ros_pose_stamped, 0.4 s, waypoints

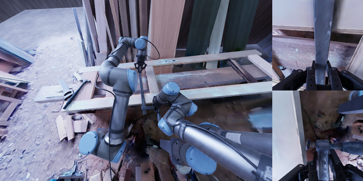R 286 -83 73, -9 17 -98, -98 -18 5, 32. L 678 73 74, -47 9 -88, 17 -97 -20, 29. Camera 76 -2 758, 47 11 -88, 11 -99 -7
right_pose: {position: {x: 0.2860, y: -0.0833, z: 0.0734}, orientation: {x: -0.764, y: 0.638, z: 0.090, w: 0.039}}
right_gripper: {position: 0.0315}
left_pose: {position: {x: 0.6777, y: 0.0730, z: 0.0742}, orientation: {x: -0.962, y: -0.108, z: 0.238, w: 0.075}}
left_gripper: {position: 0.0288}

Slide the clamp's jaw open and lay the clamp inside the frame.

right_pose: {position: {x: 0.2607, y: -0.0881, z: 0.0750}, orientation: {x: -0.764, y: 0.637, z: 0.090, w: 0.040}}
right_gripper: {position: 0.0000}
left_pose: {position: {x: 0.6776, y: 0.0730, z: 0.0744}, orientation: {x: -0.962, y: -0.108, z: 0.238, w: 0.075}}
left_gripper: {position: 0.0000}
